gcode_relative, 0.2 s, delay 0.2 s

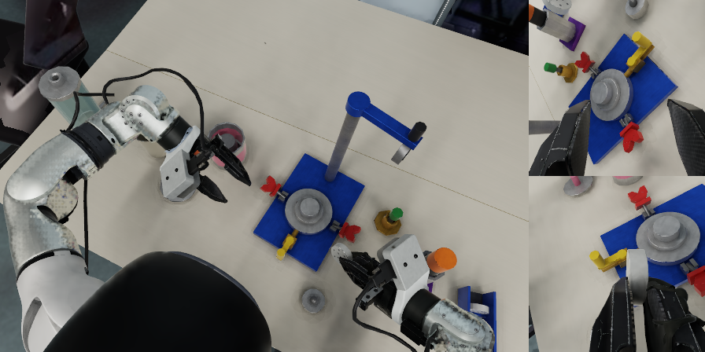R 254 -83 129, 22 84 -50, 89 -38 -26, 10. L 258 120 138, -5 -82 -58, -63 48 -62, 50. Camera 92 -37 697, 34 21 -92, 52 -85 0

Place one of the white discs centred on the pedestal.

T1 G91 G1 X-0.9 Y13.1 Z0.9 A5.2 B0.7 C-0.4 S3.0
T2 G91 G1 X-2.7 Y-10.7 Z0.0 A-3.0 B-1.8 C0.7 S50.7
